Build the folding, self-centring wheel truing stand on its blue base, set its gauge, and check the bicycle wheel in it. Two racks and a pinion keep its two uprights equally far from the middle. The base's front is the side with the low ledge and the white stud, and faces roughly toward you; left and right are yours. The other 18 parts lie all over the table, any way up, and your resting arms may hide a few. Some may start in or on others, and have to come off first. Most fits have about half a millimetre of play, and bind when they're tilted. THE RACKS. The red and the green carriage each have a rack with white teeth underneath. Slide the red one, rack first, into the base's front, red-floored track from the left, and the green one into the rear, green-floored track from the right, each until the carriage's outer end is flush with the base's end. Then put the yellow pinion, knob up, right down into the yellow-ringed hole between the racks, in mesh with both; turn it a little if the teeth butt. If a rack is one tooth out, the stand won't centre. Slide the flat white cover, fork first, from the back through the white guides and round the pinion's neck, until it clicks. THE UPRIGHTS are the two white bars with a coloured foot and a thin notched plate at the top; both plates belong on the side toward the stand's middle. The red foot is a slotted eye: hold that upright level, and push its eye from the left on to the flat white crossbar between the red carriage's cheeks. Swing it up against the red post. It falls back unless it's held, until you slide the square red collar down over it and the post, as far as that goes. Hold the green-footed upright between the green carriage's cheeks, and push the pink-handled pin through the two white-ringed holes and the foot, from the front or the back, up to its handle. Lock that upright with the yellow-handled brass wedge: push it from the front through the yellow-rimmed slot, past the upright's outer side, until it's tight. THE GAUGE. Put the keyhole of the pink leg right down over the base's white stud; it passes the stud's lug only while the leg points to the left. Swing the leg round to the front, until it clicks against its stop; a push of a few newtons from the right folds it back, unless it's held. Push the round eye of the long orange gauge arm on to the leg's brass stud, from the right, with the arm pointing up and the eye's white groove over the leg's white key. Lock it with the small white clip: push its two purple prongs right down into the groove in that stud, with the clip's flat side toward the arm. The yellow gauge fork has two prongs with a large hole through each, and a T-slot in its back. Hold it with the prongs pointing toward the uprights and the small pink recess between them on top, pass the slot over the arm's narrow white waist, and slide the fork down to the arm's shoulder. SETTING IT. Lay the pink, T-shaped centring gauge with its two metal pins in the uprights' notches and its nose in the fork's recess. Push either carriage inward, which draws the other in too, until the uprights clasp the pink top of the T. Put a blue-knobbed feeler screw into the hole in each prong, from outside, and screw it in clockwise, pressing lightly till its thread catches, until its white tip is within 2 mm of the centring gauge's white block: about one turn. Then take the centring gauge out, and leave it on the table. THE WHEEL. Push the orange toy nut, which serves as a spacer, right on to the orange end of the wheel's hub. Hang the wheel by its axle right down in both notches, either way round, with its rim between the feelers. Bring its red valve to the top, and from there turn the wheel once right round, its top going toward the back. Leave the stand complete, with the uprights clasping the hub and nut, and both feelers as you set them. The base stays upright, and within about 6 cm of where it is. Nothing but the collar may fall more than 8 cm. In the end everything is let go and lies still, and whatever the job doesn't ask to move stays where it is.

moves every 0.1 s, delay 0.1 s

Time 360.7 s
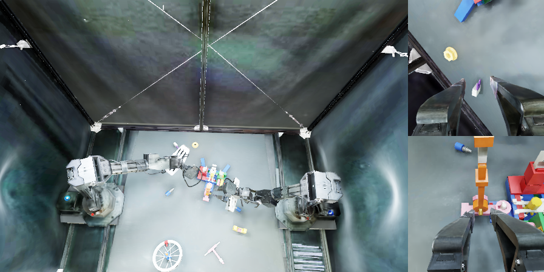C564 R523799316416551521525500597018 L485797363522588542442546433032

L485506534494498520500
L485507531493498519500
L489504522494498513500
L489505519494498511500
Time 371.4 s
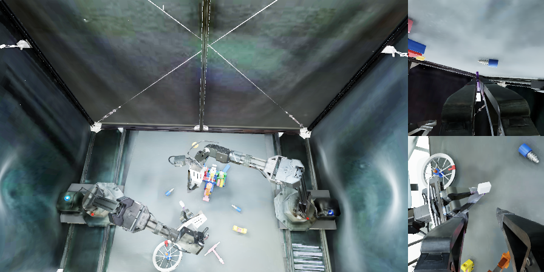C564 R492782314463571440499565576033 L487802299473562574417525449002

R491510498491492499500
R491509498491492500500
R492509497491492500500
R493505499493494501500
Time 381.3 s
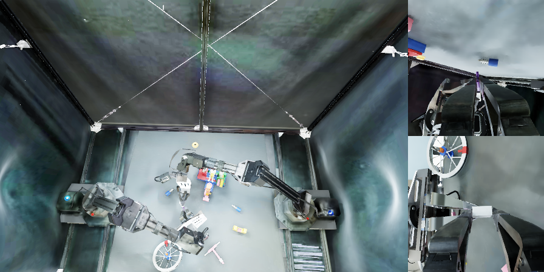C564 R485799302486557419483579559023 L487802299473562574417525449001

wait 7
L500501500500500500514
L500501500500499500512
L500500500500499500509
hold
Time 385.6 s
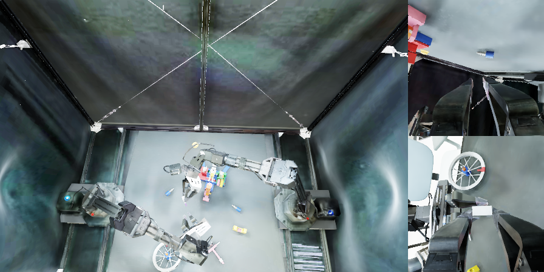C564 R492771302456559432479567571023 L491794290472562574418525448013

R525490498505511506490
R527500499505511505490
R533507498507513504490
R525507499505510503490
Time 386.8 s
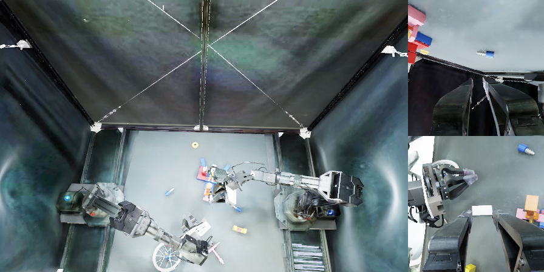C564 R520774303426561473501541591023 L491794290472562574418525448013

R522538516515512496490
R518540518516511495490
R512535517514509495490
R506530516512507495490
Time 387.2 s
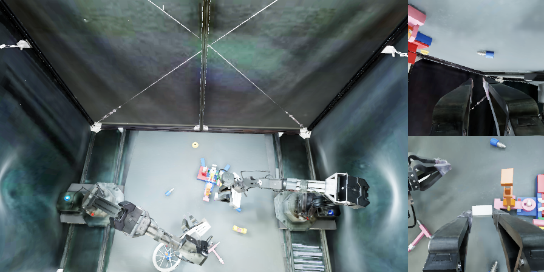C564 R525782309424565495515525596023 L491794290472562574418525448013

R502528513510505494490
R499529513510504493490
R496529511509503493490
R493527510509503493490
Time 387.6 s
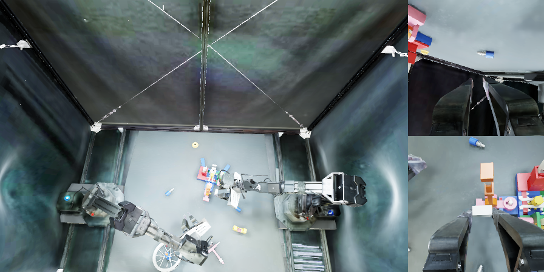C564 R525788314426567508522513597023 L491794290472562574418525448013

R495522506506502494490
R491516503505501496490
R490516502505500495490
R490516502505500495490
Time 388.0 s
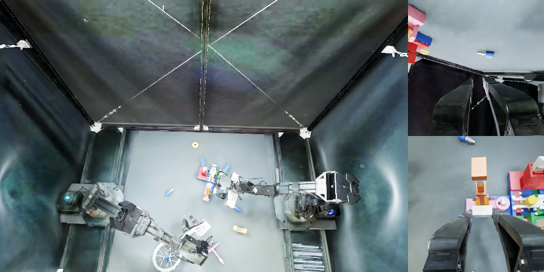C564 R523792316428568514524505597023 L491794290472562574418525448013

R492514502504501496490
R494515500501501496490
R494515500500500497490
R494517500
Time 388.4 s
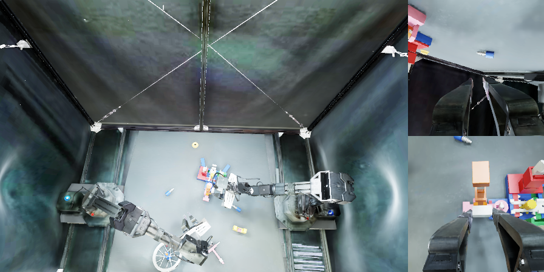C564 R521793317429569516525503597023 L491794290472562574418525448013

R494516500
R495513500
R496511499502498498490
R497510500502498498490
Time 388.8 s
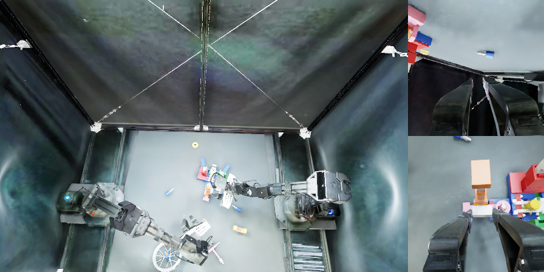C564 R520795317430569516526503597023 L491794290472562574418525448013

R498510500501498498490
R498509499
R499509499
R499507500
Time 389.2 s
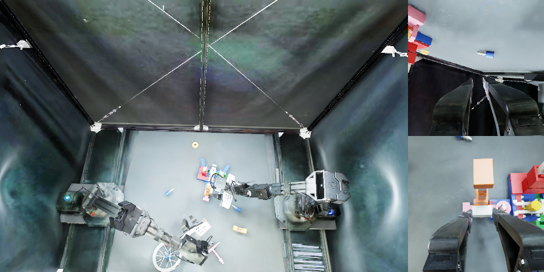C564 R520796317430570516524502597023 L491794290472562574418525448013

R499504501
R499503501
hold
hold
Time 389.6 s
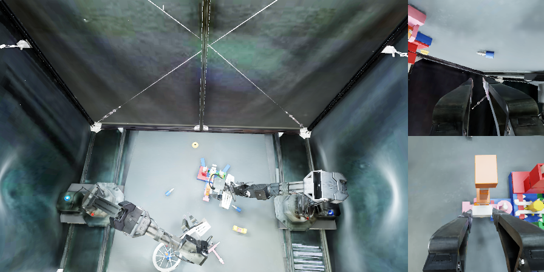C564 R519798317431570516524502597023 L491794290473562574418525448013

hold
hold
R500503500
R500506500
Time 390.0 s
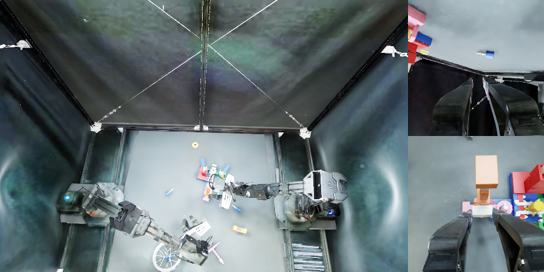C564 R519798317431570516524502597023 L491794290473562574418525448013

R500506500501500500490
R501508501
R501508501502500501490
R501508500
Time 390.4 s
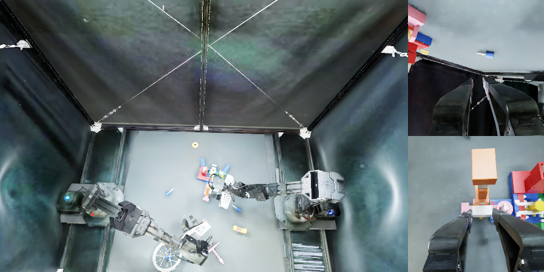C564 R519800317430570517526502597023 L491794290473562574418525448013

R503506499
R505505498
R506506498
R505505498
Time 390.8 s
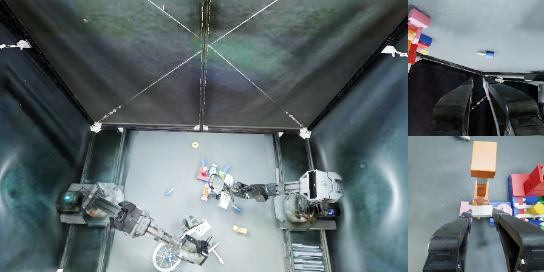C564 R518800318429568518525501597023 L491794290473562574418525448013

R505506498
R504503498
R502501499
R501501499
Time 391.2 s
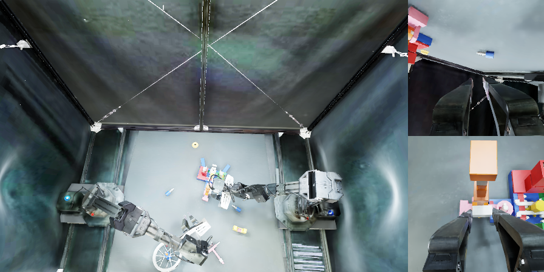C564 R519801317430570517525501597023 L491794290473562574418525448013

hold
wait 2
R500500500500500502490
R500501500
R500502500
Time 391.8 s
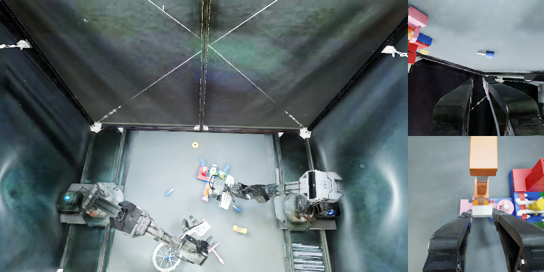C564 R519801317429569517525501597023 L491794290473562574418525448013

R499503500
R501504500
R501504500
R502506500
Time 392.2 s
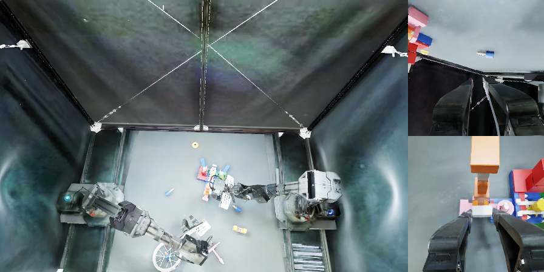C564 R519802317429568517525501597023 L491794290473562574418525448013

R502507500
R502507500
R501506500
R500506500
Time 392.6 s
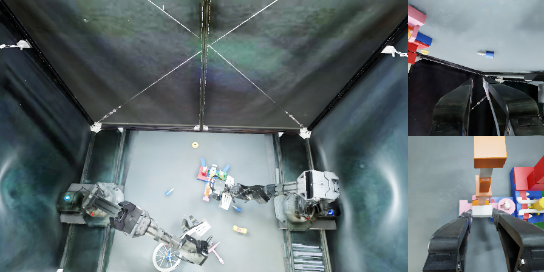C564 R519804317429568518525501597023 L491794290473562574418525448013

R501505499
R501502500
hold
hold
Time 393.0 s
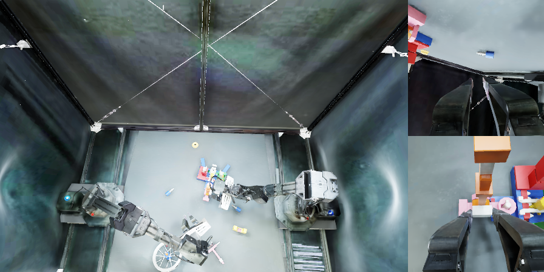C564 R519805317429568518525501597023 L491794290473562574418525448013

R501502500
hold
hold
hold
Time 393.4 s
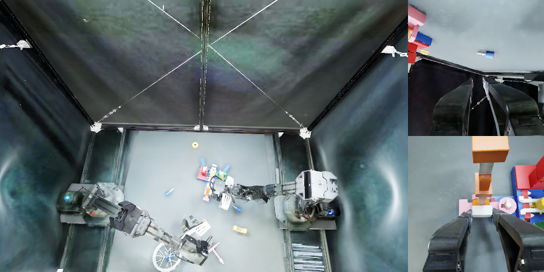C564 R519805317429568517525501597023 L491794290473562574418525448013

hold
R501501501500500499514
R500501500500500499512
R500501500500500499510
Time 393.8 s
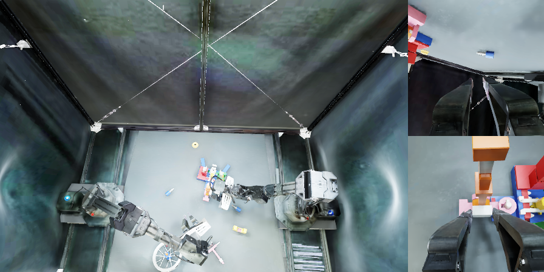C564 R520806317430569517525501597033 L491794290473562574418525448013

hold
R498497501
R498498501
R502493499
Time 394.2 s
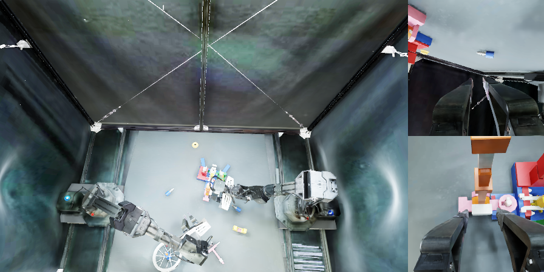C564 R520806317430569517525501597033 L491794290472562574418525448013

R507489498
R516481496
R524475494
R527474485500501503500
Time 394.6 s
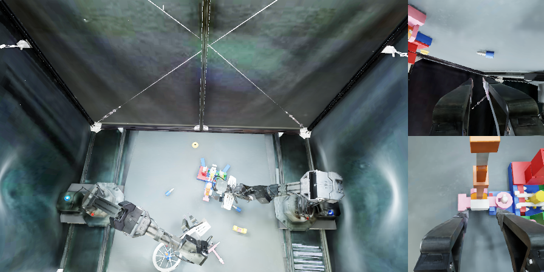C564 R524801317430569518524499597033 L491794290472562574418525448013

R527477476500501506500
R521483475500501506500
R519487473500501506512
R518489469501502507512
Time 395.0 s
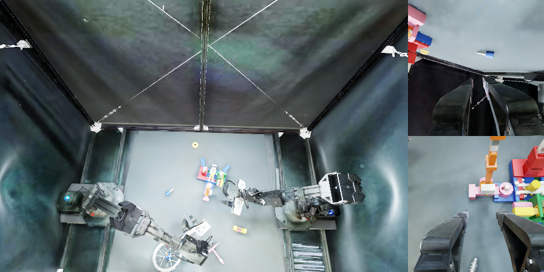C564 R532794309425564519525500597038 L491794290472562574418525448013

R517490467502501507508
R518492465502501508500
R520494466502501508500
R519495467503501508500
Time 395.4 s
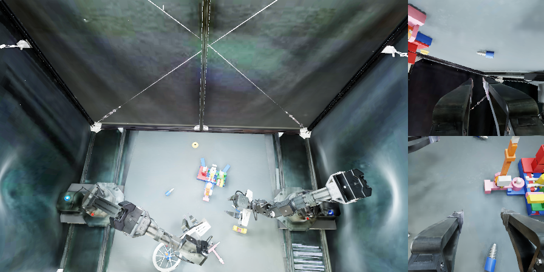C564 R538790296420556521526501597045 L491794290472562574418525448013

R521498468503500508500
R525501469503501508500
R524503472504501507500
R527506473504500508500
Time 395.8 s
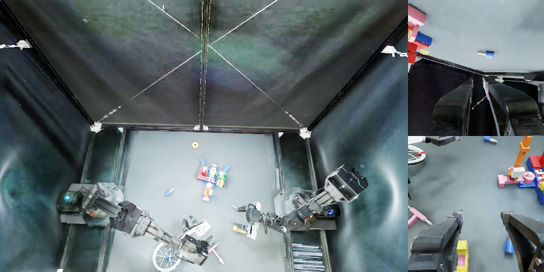C564 R544789286415548523527502596045 L491794290472562574418525448013

R529509476504500508500
R528509478504500508500
R528512483505500508500
R526514488504500507500
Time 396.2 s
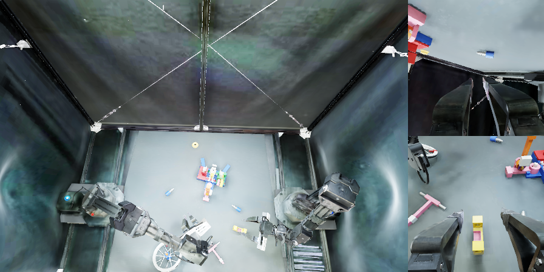C564 R554793275411538525528502596045 L491794290472562574418525448013

R523513491504500506500
R519512494504500505500
R514508496503500504500
R510507496502500504500
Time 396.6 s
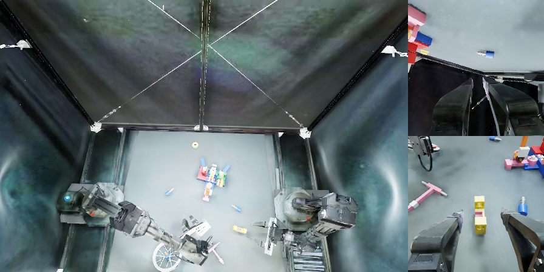C564 R561797273409532527528500596045 L491794290472562574418525448013

R507507496501500504500
R506507496501500503500
R504504497
R503504498500500502500
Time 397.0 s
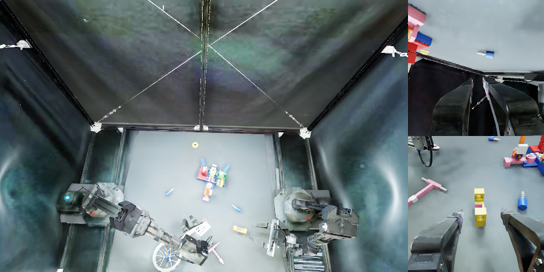C564 R564800272409530528529499596045 L491794290472562574418525448013

R502506499500500503500
R502508498501499503500
R502507498501499503500
R502504499
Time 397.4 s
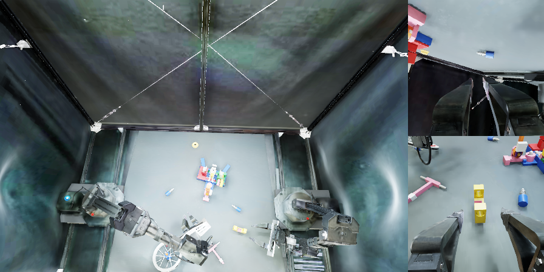C564 R564802272408527528529500596045 L491794290472562574418525448013

R501501499
hold
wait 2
R496507501
R491514502
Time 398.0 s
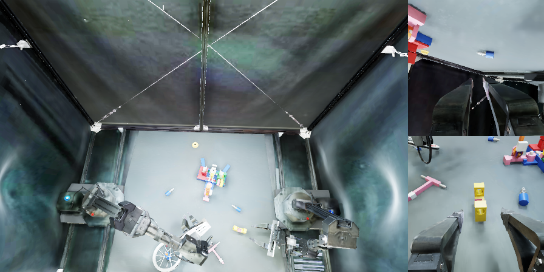C564 R564803271407526527528500596045 L491794290472562574418525448013

R492512502
R492512503
R493512503
R492513503
